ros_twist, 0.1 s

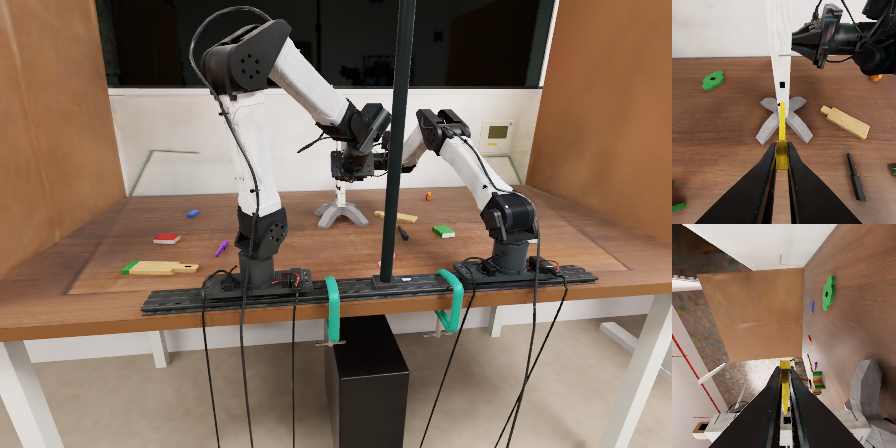R 543 28 155, -1 100 0, -5 0 -100, 9. L 307 35 163, 82 2 -57, 1 -100 -1, 11. Camera -597 174 378, 93 -11 -36, -12 -99 0

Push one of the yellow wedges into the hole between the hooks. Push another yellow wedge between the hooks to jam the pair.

right_twist: {linear: {x: -0.045, y: 0.006, z: 0.001}, angular: {x: 0.00, y: 0.02, z: 0.06}}
right_gripper: {position: 0.000}
left_twist: {linear: {x: 0.031, y: 0.001, z: -0.001}, angular: {x: -0.02, y: -0.01, z: 0.02}}
left_gripper: {position: 0.000}
